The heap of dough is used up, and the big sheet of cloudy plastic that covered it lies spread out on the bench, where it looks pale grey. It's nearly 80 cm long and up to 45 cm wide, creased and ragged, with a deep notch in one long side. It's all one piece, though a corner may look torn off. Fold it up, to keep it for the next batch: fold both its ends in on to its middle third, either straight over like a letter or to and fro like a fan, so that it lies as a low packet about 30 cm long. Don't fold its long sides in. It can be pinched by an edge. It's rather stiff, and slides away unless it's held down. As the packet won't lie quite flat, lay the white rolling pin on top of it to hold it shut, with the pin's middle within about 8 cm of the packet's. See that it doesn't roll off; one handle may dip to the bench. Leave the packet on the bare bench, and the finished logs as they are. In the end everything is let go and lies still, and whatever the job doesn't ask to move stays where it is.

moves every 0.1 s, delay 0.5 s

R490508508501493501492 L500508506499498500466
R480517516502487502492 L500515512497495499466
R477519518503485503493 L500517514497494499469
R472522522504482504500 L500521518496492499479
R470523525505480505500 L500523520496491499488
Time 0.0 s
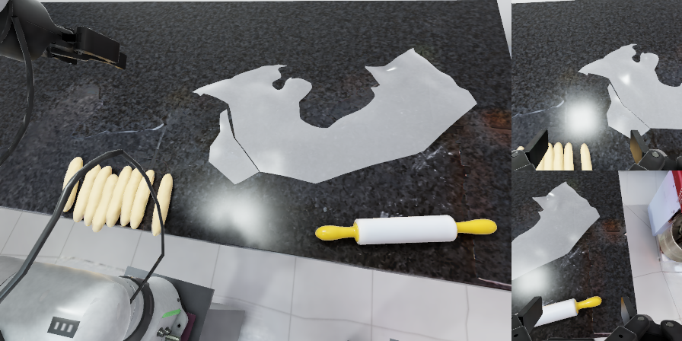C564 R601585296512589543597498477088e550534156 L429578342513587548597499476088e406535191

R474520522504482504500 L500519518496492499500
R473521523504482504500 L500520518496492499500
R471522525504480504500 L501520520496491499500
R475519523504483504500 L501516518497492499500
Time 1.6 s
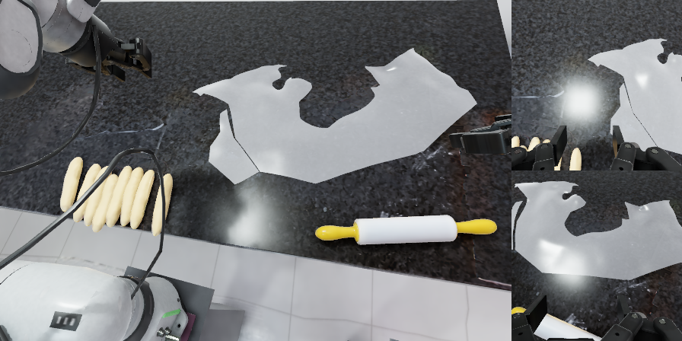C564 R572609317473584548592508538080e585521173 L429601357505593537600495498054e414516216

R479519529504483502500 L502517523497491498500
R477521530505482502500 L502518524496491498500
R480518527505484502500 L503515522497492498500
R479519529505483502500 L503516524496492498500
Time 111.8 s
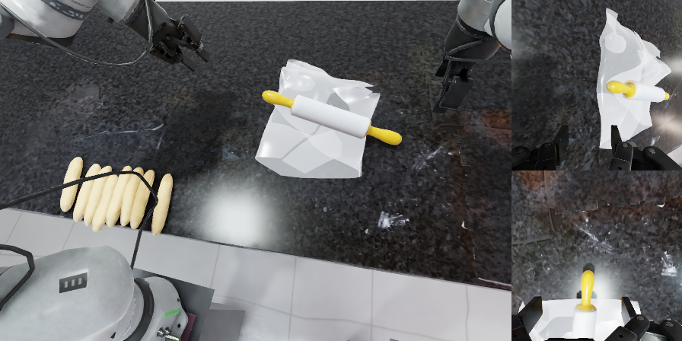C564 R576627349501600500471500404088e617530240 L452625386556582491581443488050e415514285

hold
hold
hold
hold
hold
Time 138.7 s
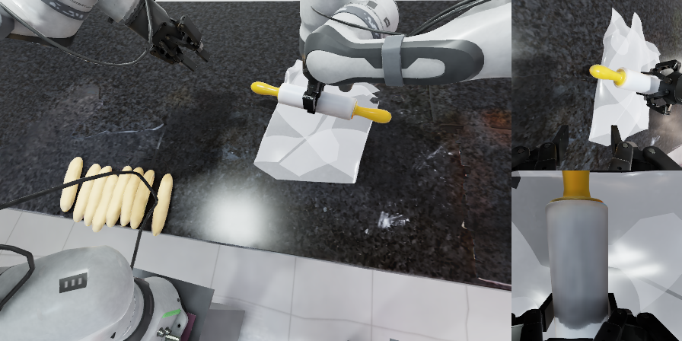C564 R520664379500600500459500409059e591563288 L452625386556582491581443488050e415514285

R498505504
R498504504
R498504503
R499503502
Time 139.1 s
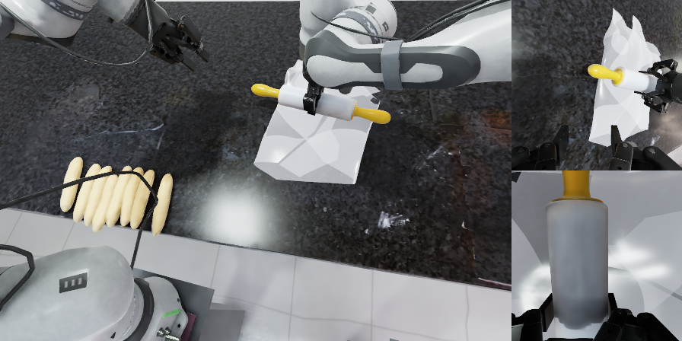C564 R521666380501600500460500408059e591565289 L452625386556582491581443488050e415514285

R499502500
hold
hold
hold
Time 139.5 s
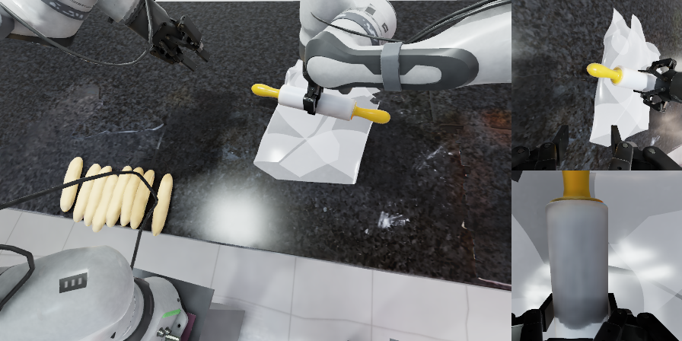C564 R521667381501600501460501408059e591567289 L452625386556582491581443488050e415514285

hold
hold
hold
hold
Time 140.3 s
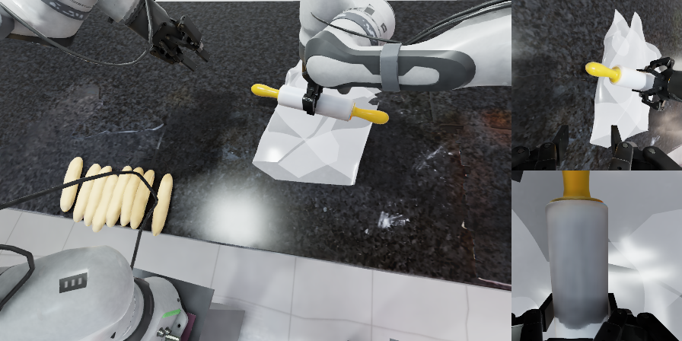C564 R520668381500600500460500408059e591569290 L452625386556582491581443488050e415514285

hold
hold
hold
hold
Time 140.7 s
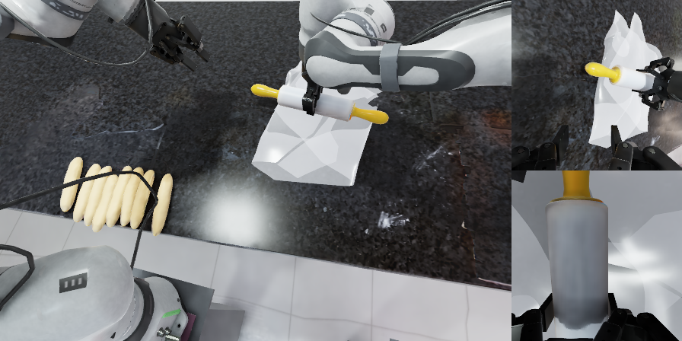C564 R520668381500600500460500408059e591569290 L452625386556582491581443488050e415514285

R501498500
R501498500
R501498500
R501498500
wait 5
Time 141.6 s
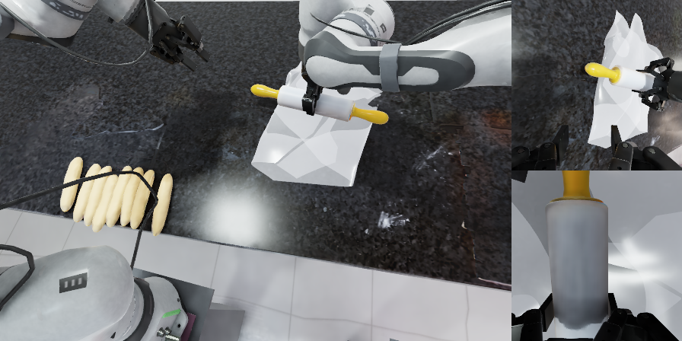C564 R520668381500600500460500408059e591569290 L452625386556582491581443488050e415514285

hold
hold
R501504500
R501507500
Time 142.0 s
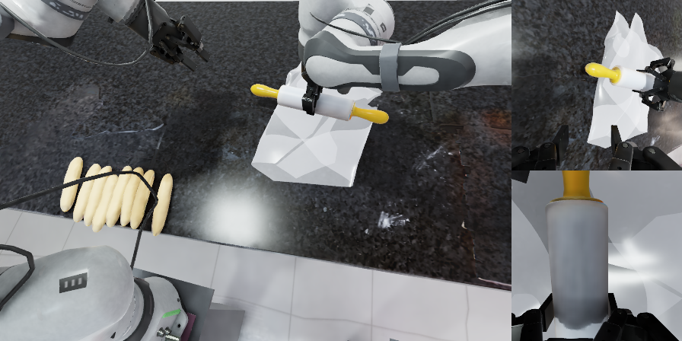C564 R520668381500600500460500408059e591569289 L452625386556582491581443488050e415514285

R501506500
R500505500
R499504501
R499504501
R499504501
R498503501
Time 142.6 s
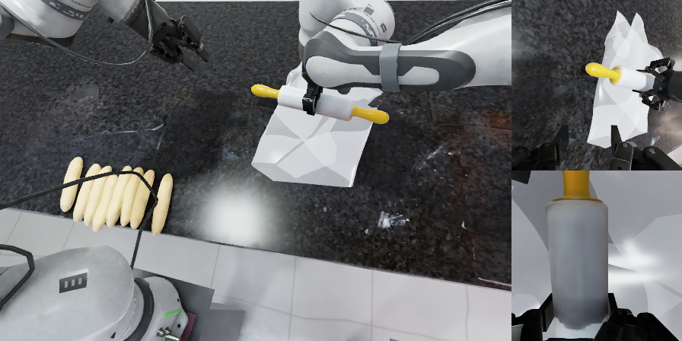C564 R520668381501600500460500408059e591568289 L452625386556582491581443488050e415514285

R498503501
R497502501
R497502502
R497502502
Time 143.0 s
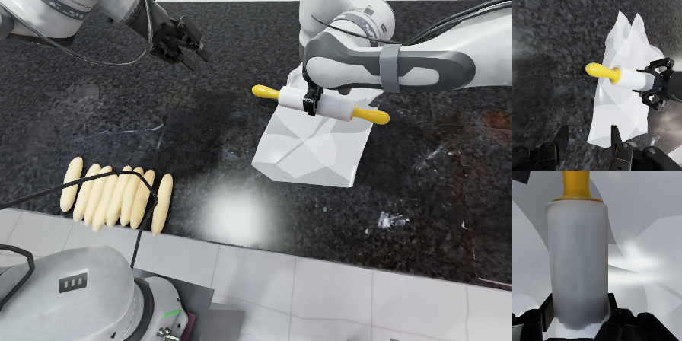C564 R521668381501600500460500408059e591569289 L452625386556582491581443488050e415514285

R498501502
R498501501
R498501501
R498501501
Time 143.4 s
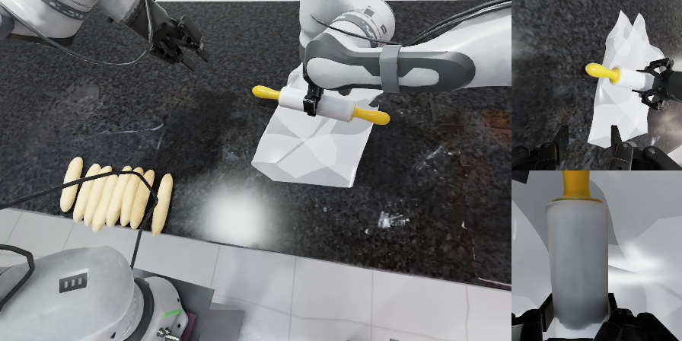C564 R521669381501600500460500408059e591569289 L452625386556582491581443488050e415514285

hold
hold
hold
hold
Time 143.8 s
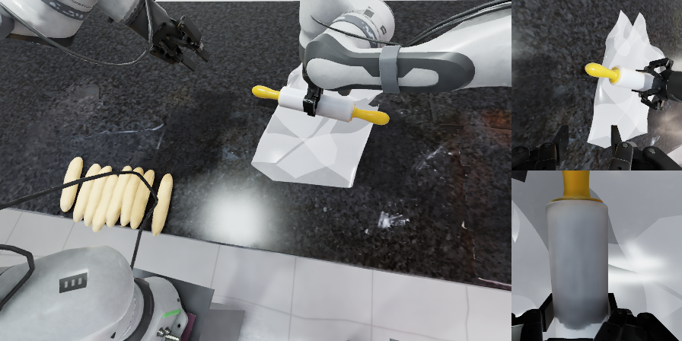C564 R521669381501600500460500408059e591569289 L452625386556582491581443488050e415514285

hold
hold
hold
hold
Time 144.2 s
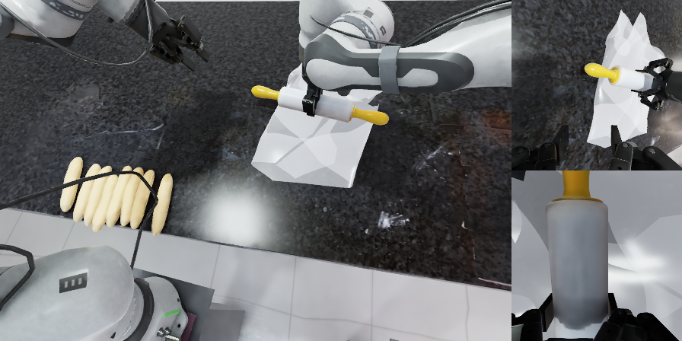C564 R520669381501600500460500408059e591569290 L452625386556582491581443488050e415514285

hold
R500499501500501500530
R500499501500501500530
R500499501500501500530
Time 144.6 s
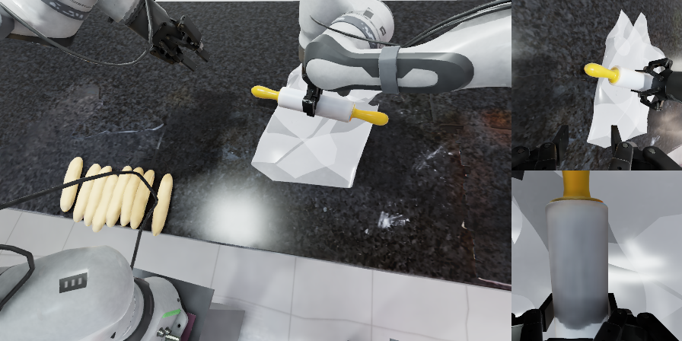C564 R520669381500600500460500408059e591569290 L452625386556582491581443488050e415514285

R500500499500501500522
R500501498499500500514
R500501498499500500505
R501501498
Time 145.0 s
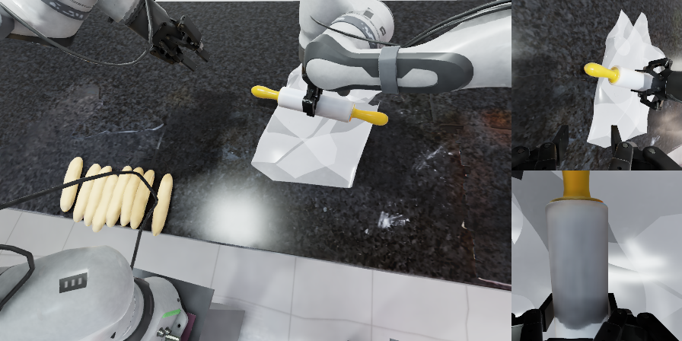C564 R520669381500600500460500408059e591569290 L452625386556582491581443488050e415514285

R501501498
R501501498
R501500498
hold
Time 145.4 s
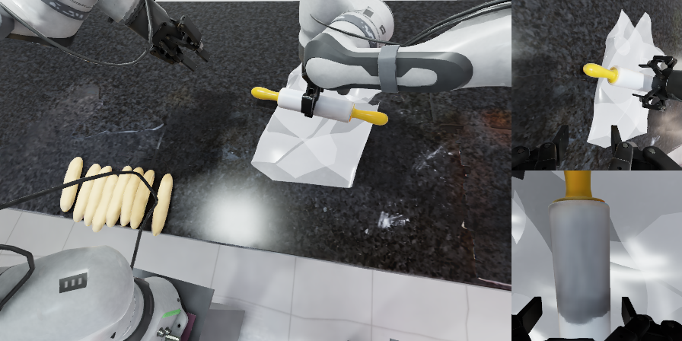C564 R520669382500600500460500409089e591569290 L452625386556582491581443488050e415514285

hold
hold
hold
hold
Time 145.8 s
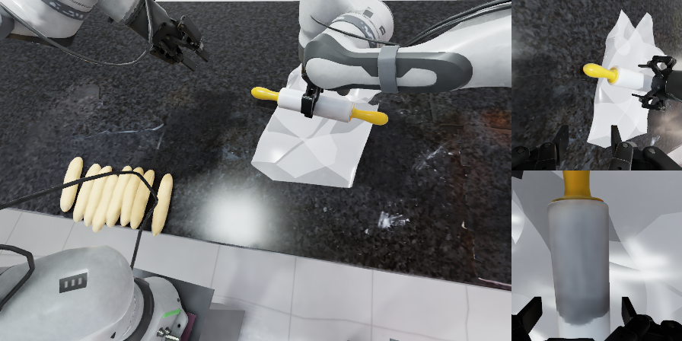C564 R520669381500600500460500409089e591569290 L452625386556582491581443488050e415514285

hold
hold
hold
hold
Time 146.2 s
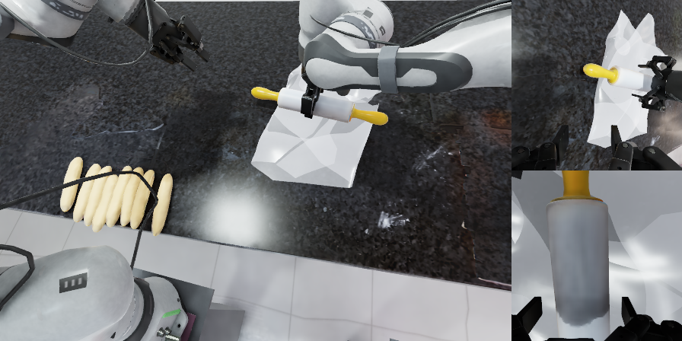C564 R520669381500600500460500409089e591569290 L452625386556582491581443488050e415514285

hold
hold
hold
hold
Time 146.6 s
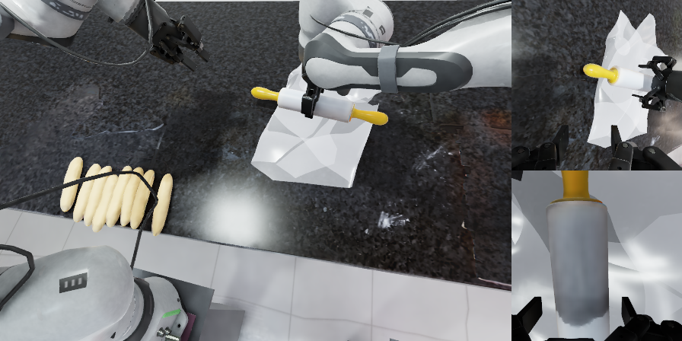C564 R520669381500600500460500409089e591569290 L452625386556582491581443488050e415514285

hold
hold
hold
hold
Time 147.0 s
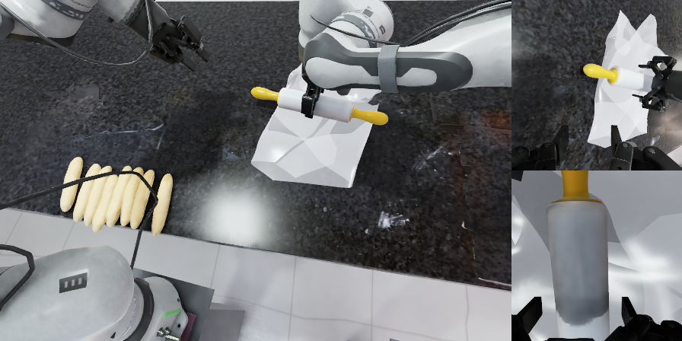C564 R520669381500600500459500409089e591569290 L452625386556582491581443488050e415514285

hold
hold
hold
hold
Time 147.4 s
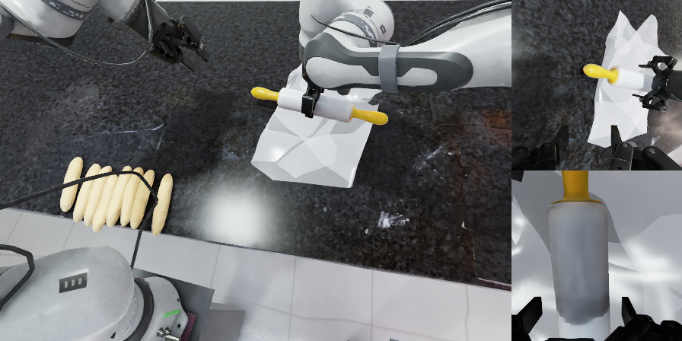C564 R520669381500600500459500409089e591569290 L452625386556582491581443488050e415514285

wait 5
R500482500
R500465500
R505451498
R511444497
R524446490
R535452482501499497500
R543465476501499497500
R547475472501499496500
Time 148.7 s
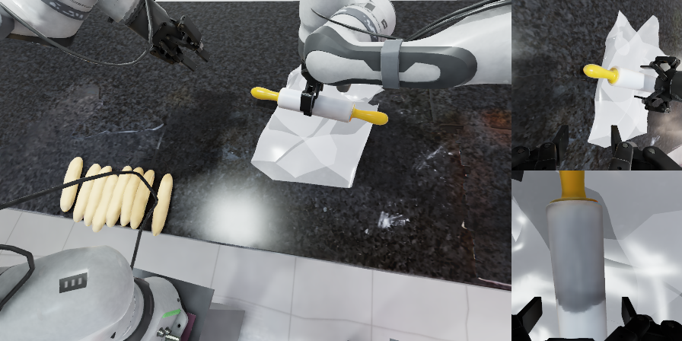C564 R519665381498600499459498409089e592568289 L452625386556582491581443488050e415514285

R548482470501499496500
R535490476501499496500
R533490476501499497500
R533489476501499497500e511464469
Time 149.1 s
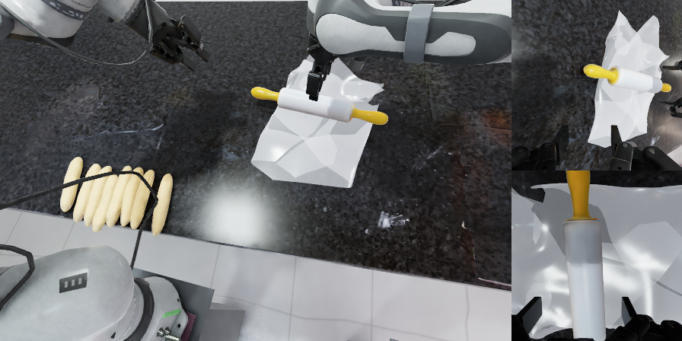C564 R524649379497600499459497409089e597561285 L452625386556582491581443488050e415514285

R536486474501499497500e511460464
R531488481502499497500
R534487481503499496500
R535487479503500497500
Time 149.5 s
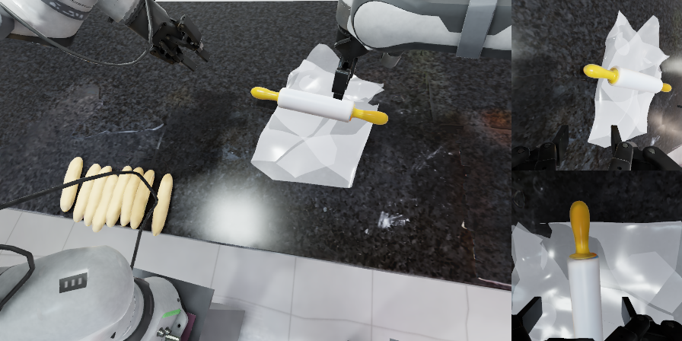C564 R536643373497600499459498409089e606554277 L452625386556582491581443488050e415514285

R539487477503500498500e506464460
R532491481502500498500e501466466
R535491480502500497500
R535490479502499496500
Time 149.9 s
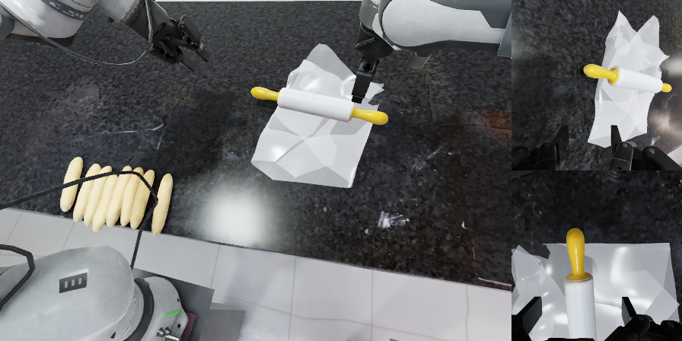C564 R544639367497600497459496409089e611549270 L452625386556582491581443488050e415514285

R536488479503499497500
R530491482502500498500
R528493484e497477470
R524495486e495479474
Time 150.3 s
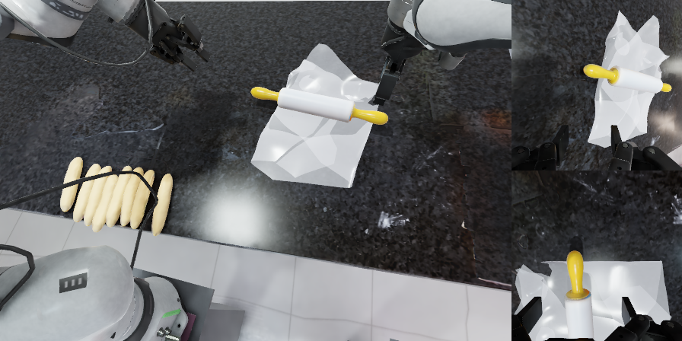C564 R555634361497600498459497409089e616542260 L452625386556582491581443488050e415514285

R521496488502500498500
R519497490502500497500
R516498491502500497500
R513499493
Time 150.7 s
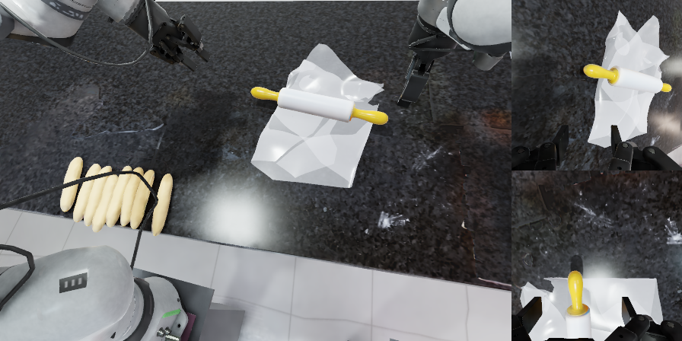C564 R565630355498600498459498409089e618537251 L452625386556582491581443488050e415514285

R511500494
R510500495
R510501495
R511501495
